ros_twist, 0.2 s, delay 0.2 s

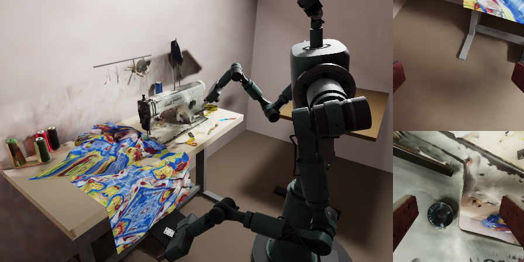R 620 -353 153, 61 -9 -79, -4 99 -14, 64. L 553 418 -120, 66 1 -75, 0 -100 -2, 86. Base. Camera 255 1011 690, 26 -85 -45, -96 -29 0

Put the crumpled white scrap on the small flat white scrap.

right_twist: {linear: {x: 0.050, y: 0.051, z: -0.169}, angular: {x: 0.14, y: 0.67, z: 0.01}}
right_gripper: {position: 0.064}
left_twist: {linear: {x: 0.000, y: 0.000, z: 0.000}, angular: {x: 0.00, y: 0.00, z: 0.00}}
left_gripper: {position: 0.086}
cmd_vel: {linear: {x: 0.000, y: 0.000}, angular: {z: 0.00}}
